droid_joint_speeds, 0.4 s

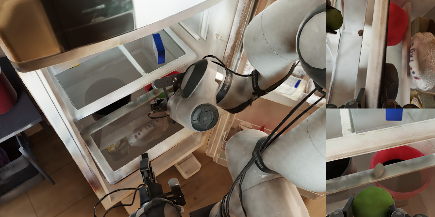R joints -96 19 94 -159 -154 155 142, 436 -195 -36, 70 3 -72, 0 -100 -4, 47. L joints 8 -93 -133 -156 9 180 -61, 285 -73 -122, 96 -17 -22, -25 -13 -96, 24. Camera -104 8 808, 51 -18 -84, -34 -94 0

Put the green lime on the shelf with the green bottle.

[-0.04, 0.34, 0.07, 0.25, -0.11, 0.40, -0.42, 0.70, 0.00, 0.00, 0.00, 0.00, 0.00, 0.00, 0.00, 1.00]
